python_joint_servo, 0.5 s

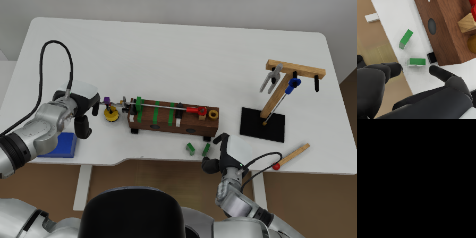R joints 11 -44 40 -39 8 64 -39, 279 -175 57, 42 33 -84, 85 -47 24, 43, tips -10 81 195, -13 142 197, -17 98 120, -37 101 116, -58 102 120. L joints -107 78 -120 -22 -16 31 -22, 339 173 152, -3 3 -100, 97 -24 -3, 42, tips -6 75 200, -5 132 205, 5 92 125, 26 97 121, 46 100 126. Camera -22 -13 868, 45 -7 -89, -5 -100 5
right.servo_j([0.189, -0.775, 0.706, -0.674, 0.141, 1.110, -0.687])
right.gripper.move(0.043)
right.move_thumb(-0.010, 0.081, 0.195)
right.move_index(-0.013, 0.142, 0.197)
right.move_middle(-0.017, 0.098, 0.120)
right.move_ring(-0.037, 0.101, 0.116)
right.move_little(-0.058, 0.102, 0.120)
left.servo_j([-1.876, 1.357, -2.097, -0.386, -0.281, 0.536, -0.392])
left.gripper.move(0.042)
left.move_thumb(-0.006, 0.075, 0.200)
left.move_index(-0.005, 0.132, 0.205)
left.move_middle(0.005, 0.092, 0.125)
left.move_ring(0.026, 0.097, 0.121)
left.move_little(0.046, 0.100, 0.126)

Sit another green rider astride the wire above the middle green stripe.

right.servo_j([0.191, -0.775, 0.707, -0.675, 0.140, 1.107, -0.687])
right.gripper.move(0.050)
right.move_index(-0.013, 0.141, 0.197)
left.servo_j([-1.834, 1.562, -2.129, -0.226, -0.258, 0.103, -0.388])
left.gripper.move(0.050)
left.move_thumb(-0.006, 0.076, 0.200)
left.move_index(-0.005, 0.131, 0.205)
left.move_little(0.046, 0.101, 0.126)
